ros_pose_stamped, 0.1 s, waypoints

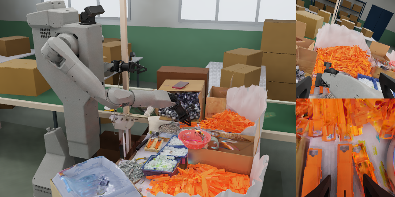R 686 239 32, 60 11 -79, 17 -98 -1, 43. L 359 222 389, 100 -1 0, -1 -94 34, 89. Camera 1044 -1597 886, -32 88 -34, 94 34 0
right_pose: {position: {x: 0.6861, y: 0.2395, z: 0.0317}, orientation: {x: -0.942, y: -0.081, z: -0.324, w: 0.033}}
right_gripper: {position: 0.0429}
left_pose: {position: {x: 0.3594, y: 0.2225, z: 0.3889}, orientation: {x: 0.697, y: 0.117, z: 0.696, w: 0.127}}
left_gripper: {position: 0.0893}

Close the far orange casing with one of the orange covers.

right_pose: {position: {x: 0.6821, y: 0.2432, z: 0.0232}, orientation: {x: -0.942, y: -0.079, z: -0.325, w: 0.027}}
right_gripper: {position: 0.0438}
left_pose: {position: {x: 0.3593, y: 0.2226, z: 0.3890}, orientation: {x: 0.702, y: 0.115, z: 0.692, w: 0.126}}
left_gripper: {position: 0.0892}
